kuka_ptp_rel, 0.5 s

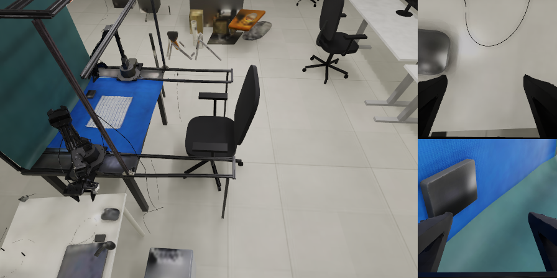R joints -83 0 51 -108 -64 -44, 240 -259 111, -3 86 -50, -1 50 86, 66. L joints -146 -4 26 -24 47 37, -172 825 148, 5 46 -89, 98 14 13, 66. Camera -878 1291 1326, 4 -62 -78, -100 -7 0

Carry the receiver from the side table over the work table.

R: GRIP(66.0)
L: PTP_REL {A1 -0.27, A2 10.01, A3 -4.52, A4 -5.67, A5 -8.26, A6 7.85}
L: GRIP(66.1)
